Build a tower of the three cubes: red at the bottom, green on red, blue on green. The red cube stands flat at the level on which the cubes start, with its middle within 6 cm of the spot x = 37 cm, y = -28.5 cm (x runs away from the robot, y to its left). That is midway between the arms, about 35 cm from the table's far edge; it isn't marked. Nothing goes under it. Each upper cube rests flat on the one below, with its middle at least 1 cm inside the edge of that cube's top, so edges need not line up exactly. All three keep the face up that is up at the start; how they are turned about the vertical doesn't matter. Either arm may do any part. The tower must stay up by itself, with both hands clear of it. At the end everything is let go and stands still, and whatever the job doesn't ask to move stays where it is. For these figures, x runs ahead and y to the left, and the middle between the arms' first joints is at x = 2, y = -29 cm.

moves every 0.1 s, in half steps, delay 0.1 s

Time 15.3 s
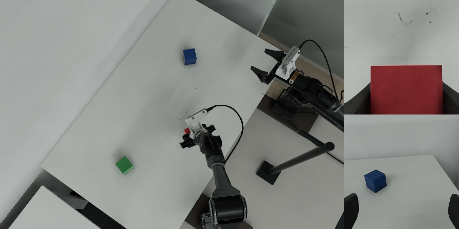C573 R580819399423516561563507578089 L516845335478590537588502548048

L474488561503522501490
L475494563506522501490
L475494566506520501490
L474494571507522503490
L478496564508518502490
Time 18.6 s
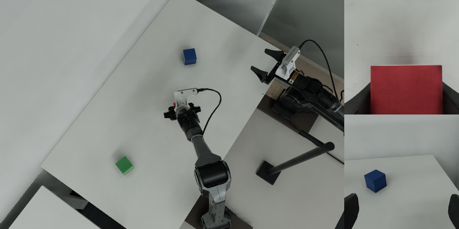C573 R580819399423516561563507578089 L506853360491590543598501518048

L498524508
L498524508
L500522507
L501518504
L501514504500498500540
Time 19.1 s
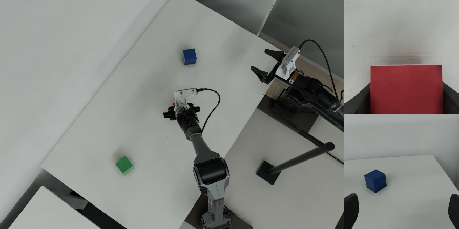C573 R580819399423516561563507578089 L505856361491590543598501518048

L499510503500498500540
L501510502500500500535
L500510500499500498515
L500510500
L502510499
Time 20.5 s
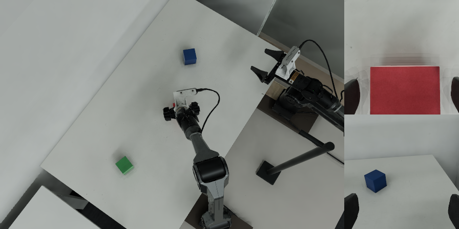C573 R580819399423516561563507578089 L505857362491590543598501518087

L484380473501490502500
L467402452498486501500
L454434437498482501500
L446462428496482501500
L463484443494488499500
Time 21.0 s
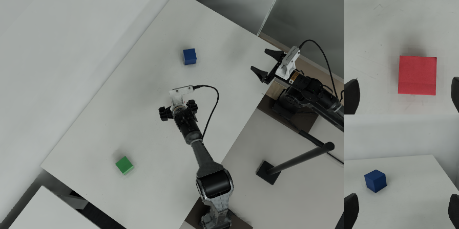C573 R580819399423516561563507578089 L500838356488589544597501525087

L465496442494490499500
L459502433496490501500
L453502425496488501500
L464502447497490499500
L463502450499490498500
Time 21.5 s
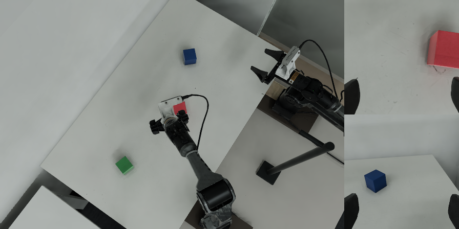C573 R580819399423516561563507578089 L491837344484590541594502534087

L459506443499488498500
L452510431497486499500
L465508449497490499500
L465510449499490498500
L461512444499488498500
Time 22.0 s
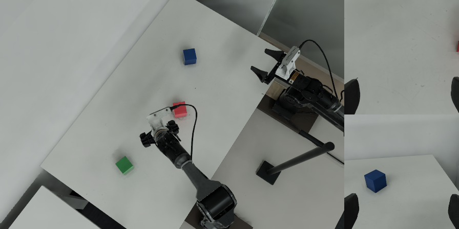C573 R580819399423516561563507578089 L482836333480590539591502542087

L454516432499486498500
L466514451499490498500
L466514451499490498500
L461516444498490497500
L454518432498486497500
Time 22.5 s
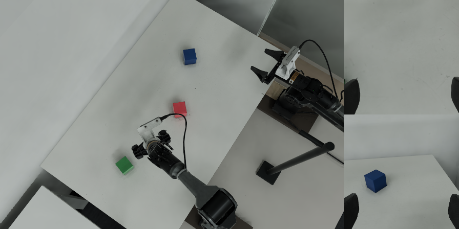C573 R580819399423516561563507578089 L474837322477590538587502549087

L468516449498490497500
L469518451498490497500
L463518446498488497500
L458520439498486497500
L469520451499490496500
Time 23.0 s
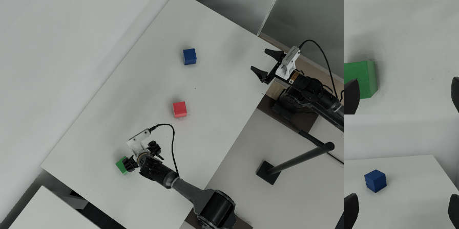C573 R580819399423516561563507578089 L465839311473590535583503556087

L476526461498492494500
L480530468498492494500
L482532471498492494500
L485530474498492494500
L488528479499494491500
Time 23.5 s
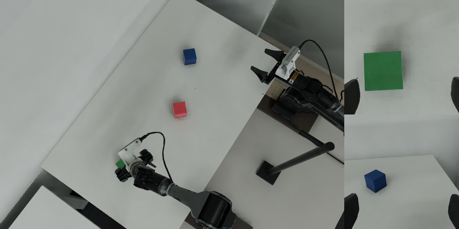C573 R580819399423516561563507578089 L458840304470589534579504561087

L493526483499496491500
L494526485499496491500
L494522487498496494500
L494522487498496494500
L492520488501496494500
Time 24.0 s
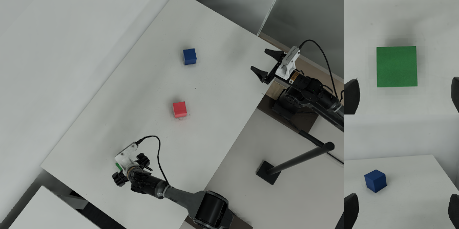C573 R580819399423516561563507578089 L455842300470590533578504563087

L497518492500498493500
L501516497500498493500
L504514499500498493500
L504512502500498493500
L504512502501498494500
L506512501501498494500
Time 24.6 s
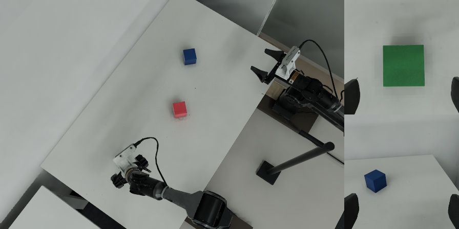C573 R580819399423516561563507578089 L454843299469590532577504563087

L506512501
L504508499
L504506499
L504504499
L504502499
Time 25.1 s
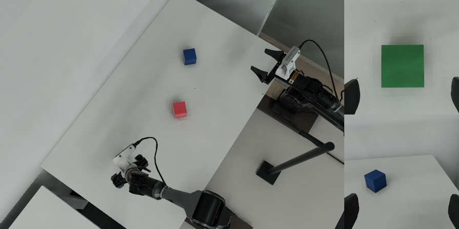C573 R580819399423516561563507578089 L454844299471590532577502564087

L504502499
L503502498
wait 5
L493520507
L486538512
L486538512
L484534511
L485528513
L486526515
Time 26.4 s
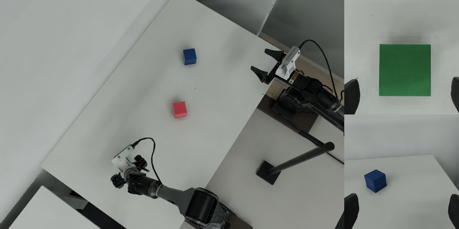C573 R580819399423516561563507578089 L453851300472591532576500565087

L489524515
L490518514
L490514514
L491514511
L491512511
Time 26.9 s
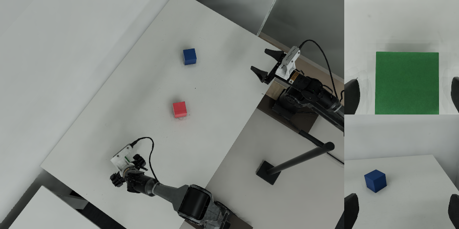C573 R580819399423516561563507578089 L452856301472591532576500565087

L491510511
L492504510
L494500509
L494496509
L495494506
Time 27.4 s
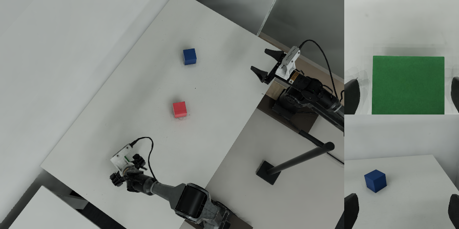C573 R580819399423516561563507578089 L451858302472591532576500565087

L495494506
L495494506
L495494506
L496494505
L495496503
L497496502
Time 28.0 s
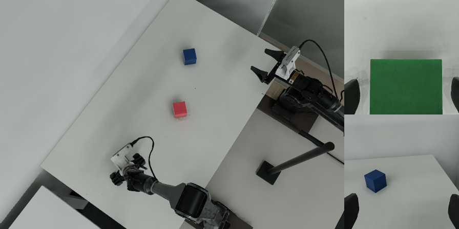C573 R580819399423516561563507578089 L451858303472590532576501565087

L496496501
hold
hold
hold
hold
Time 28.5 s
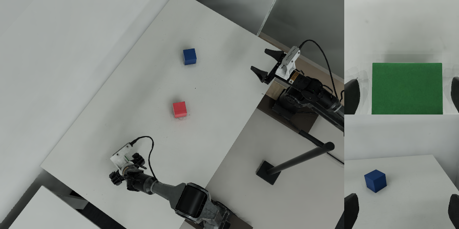C573 R580819399423516561563507578089 L450858303471590532576501565087

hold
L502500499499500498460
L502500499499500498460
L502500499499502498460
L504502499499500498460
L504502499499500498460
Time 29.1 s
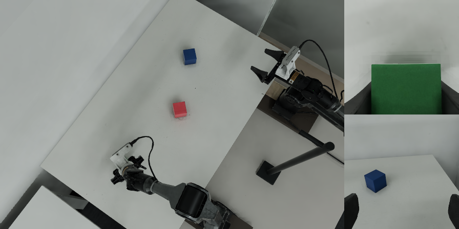C573 R580819399423516561563507578089 L450858303471590532577502564048

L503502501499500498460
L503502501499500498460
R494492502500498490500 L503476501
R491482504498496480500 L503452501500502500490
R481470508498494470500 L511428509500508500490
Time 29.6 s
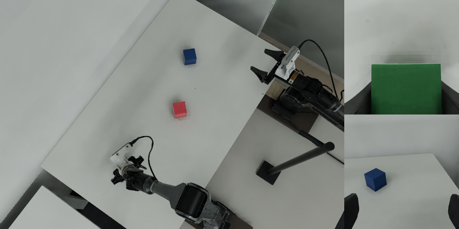C573 R580820399423519561563506578089 L450857303472591531577502564048

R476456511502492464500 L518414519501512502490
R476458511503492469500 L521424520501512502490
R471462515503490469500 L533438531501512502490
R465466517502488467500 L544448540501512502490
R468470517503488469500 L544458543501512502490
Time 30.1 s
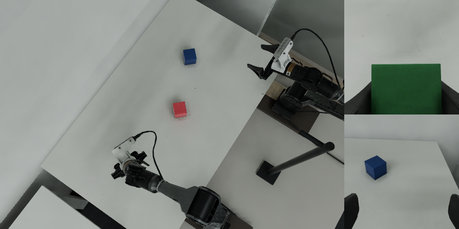C573 R575815401426537556559495581089 L455843307474591534582502558048

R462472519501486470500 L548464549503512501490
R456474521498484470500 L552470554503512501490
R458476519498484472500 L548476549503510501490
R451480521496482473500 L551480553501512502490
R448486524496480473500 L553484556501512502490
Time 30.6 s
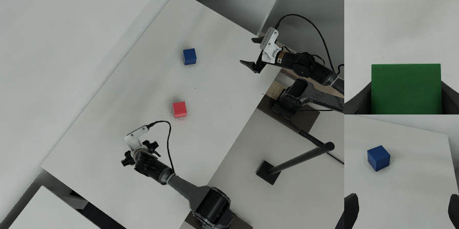C573 R567812404431554548548485587089 L465837316478591536587501550048

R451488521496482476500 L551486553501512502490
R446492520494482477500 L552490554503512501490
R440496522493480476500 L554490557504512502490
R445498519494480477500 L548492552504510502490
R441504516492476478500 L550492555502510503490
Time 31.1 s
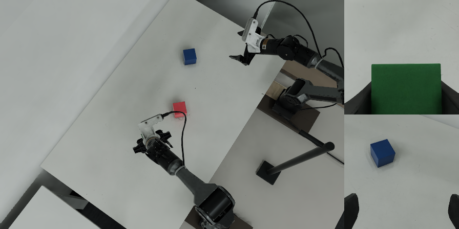C573 R556813411438569537534481592089 L477836327483591537591500541048

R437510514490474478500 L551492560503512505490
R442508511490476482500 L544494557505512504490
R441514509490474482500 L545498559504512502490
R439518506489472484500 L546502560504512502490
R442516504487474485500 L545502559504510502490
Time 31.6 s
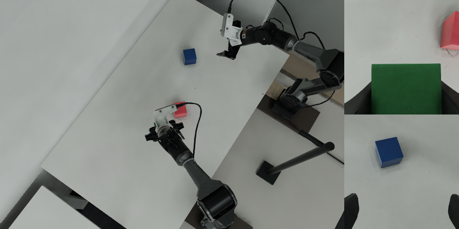C573 R543820417446580524516482597089 L489835337486591539595500533048

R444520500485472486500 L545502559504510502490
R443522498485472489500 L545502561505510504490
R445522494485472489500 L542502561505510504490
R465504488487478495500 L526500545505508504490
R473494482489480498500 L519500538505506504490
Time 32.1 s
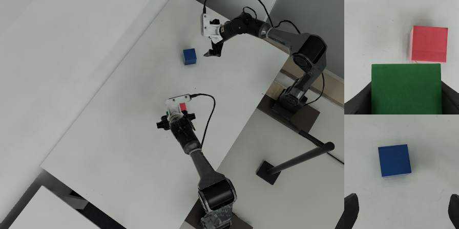C573 R531831421454588509499490599089 L500836347490591540597500525048

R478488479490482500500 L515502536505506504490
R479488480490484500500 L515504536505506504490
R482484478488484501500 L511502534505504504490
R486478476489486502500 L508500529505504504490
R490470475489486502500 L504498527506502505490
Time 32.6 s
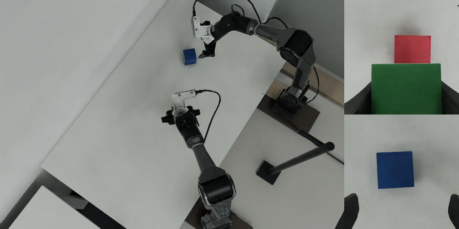C573 R526839423457590501491494599089 L504838352492592539598500521048

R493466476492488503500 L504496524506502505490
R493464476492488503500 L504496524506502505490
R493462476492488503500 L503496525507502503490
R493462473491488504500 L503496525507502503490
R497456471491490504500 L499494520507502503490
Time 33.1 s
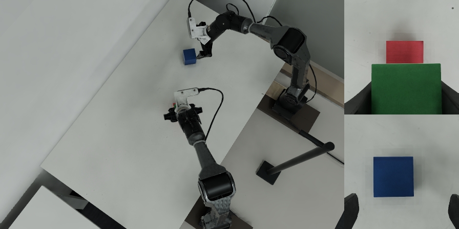C573 R523842423459591498487497599089 L506839354492592539598501519048

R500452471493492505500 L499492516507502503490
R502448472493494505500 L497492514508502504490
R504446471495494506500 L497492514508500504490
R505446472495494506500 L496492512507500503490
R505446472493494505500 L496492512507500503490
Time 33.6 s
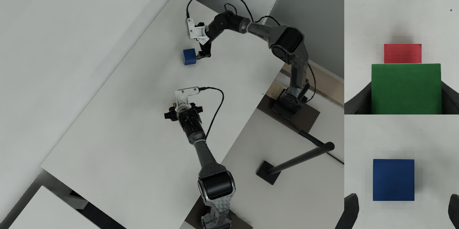C573 R522843423459591496486498599089 L507839355492591540598501519048

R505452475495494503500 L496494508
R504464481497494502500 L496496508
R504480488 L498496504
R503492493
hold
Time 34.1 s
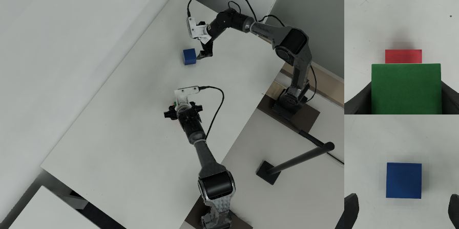C573 R523837420457590493484500599089 L506838356491590542598501519048

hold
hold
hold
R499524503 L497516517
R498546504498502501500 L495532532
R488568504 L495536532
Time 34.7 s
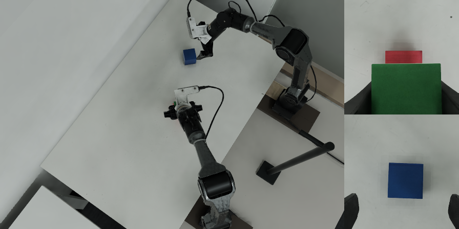C573 R523837420457590493482500598089 L506839357491590542598501519048

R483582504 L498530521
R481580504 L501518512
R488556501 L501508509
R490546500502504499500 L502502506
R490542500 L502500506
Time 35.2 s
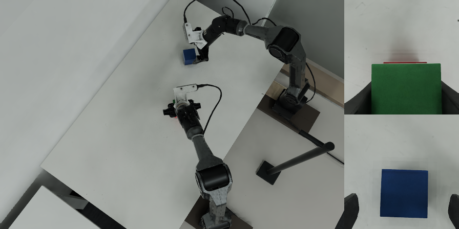C573 R519848420456590492483500599089 L505845360491590542598501519048

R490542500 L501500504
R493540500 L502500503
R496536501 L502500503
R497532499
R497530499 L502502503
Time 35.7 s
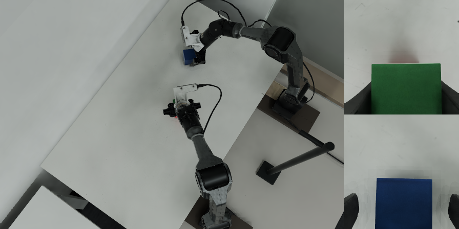C573 R517853420456590493484500599089 L505845361491590542598501519048

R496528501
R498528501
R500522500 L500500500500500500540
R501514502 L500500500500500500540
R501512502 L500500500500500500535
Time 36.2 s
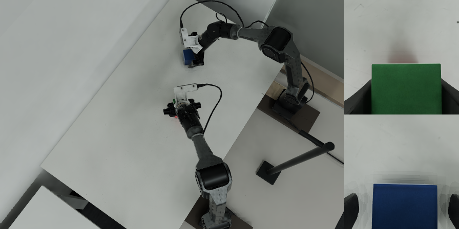C573 R516856419456590493484500599089 L505845361491590542598501519063

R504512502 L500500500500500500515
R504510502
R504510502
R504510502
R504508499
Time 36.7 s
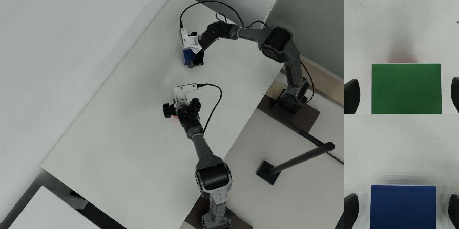C573 R516857420456590493485500599089 L505845361491590542598501519087

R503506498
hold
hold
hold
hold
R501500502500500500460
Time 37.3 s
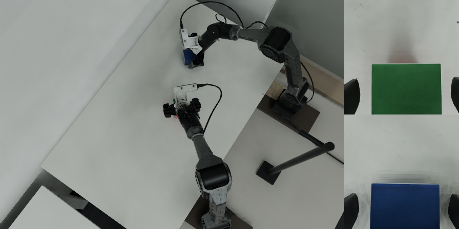C573 R516858419457590493485500599089 L505845361491590542598501519087

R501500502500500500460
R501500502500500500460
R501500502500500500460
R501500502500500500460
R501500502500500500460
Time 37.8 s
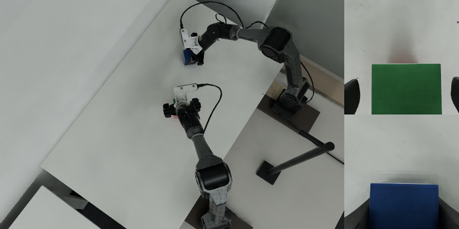C573 R516858419457590493485500599048 L505845361491590542598501519087

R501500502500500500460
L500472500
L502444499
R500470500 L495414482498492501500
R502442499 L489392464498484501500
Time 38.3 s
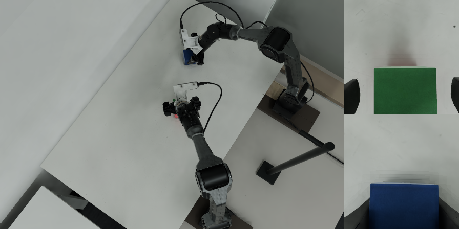C573 R516858419457590493484500599048 L505841362491590543598501519087

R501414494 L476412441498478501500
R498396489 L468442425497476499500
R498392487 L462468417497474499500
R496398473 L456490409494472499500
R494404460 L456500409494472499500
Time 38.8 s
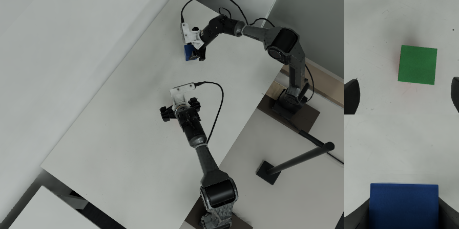C573 R517844419457590493485500599048 L502825352485589543595500531087

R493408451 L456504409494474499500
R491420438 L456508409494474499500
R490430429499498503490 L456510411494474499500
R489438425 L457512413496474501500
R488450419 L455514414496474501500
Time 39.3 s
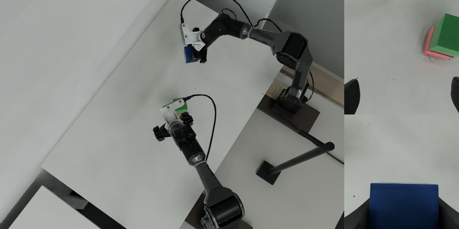C573 R516829408457590493484500599048 L494824336479590539588500547087

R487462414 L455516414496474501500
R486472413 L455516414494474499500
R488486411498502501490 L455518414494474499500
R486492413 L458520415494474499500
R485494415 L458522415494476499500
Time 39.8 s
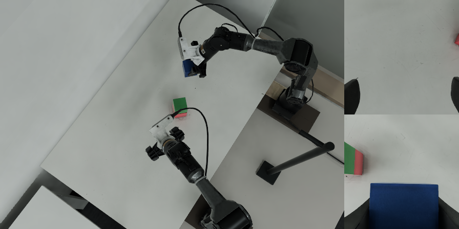C573 R514824389458590491482501598048 L486824320472589535578500562087

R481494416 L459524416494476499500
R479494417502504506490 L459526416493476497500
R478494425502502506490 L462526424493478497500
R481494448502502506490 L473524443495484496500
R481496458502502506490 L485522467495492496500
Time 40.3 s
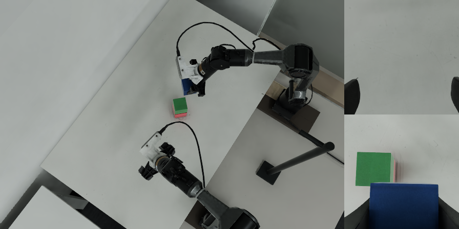C573 R513824371459591490482503598048 L478825304466589529567501574087

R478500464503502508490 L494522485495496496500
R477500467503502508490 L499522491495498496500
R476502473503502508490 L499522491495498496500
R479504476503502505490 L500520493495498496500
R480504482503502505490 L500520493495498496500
